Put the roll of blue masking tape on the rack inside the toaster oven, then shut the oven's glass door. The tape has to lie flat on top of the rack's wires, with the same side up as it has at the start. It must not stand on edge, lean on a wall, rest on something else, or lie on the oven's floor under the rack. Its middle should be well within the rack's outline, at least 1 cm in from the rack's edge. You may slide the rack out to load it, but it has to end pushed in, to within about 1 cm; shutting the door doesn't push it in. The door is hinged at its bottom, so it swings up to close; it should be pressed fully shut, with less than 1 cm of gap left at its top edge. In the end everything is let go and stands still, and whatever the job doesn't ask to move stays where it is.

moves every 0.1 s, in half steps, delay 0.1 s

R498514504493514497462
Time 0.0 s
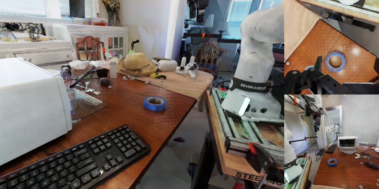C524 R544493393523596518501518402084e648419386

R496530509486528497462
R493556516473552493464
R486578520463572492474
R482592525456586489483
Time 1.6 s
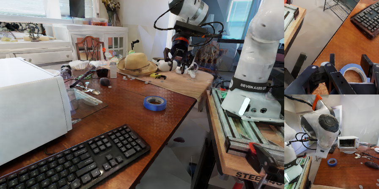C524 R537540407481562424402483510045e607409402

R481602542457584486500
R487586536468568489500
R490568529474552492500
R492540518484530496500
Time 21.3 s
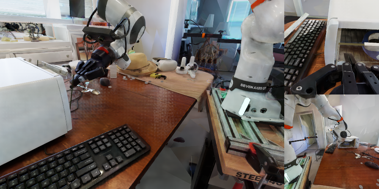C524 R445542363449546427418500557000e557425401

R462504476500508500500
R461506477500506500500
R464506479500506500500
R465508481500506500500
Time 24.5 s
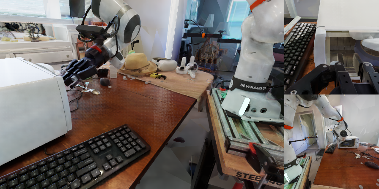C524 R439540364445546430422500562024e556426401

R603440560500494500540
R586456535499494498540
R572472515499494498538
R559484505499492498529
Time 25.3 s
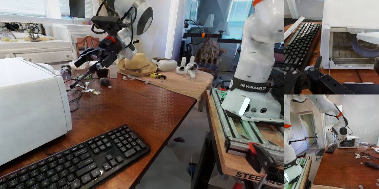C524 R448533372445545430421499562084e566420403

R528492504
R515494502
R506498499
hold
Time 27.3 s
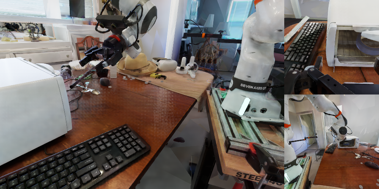C524 R453532373446545429420500560084e569418403

hold
hold
hold
hold
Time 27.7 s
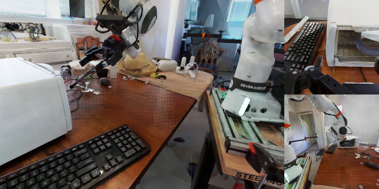C524 R453532373446545429420500560084e569418403

done
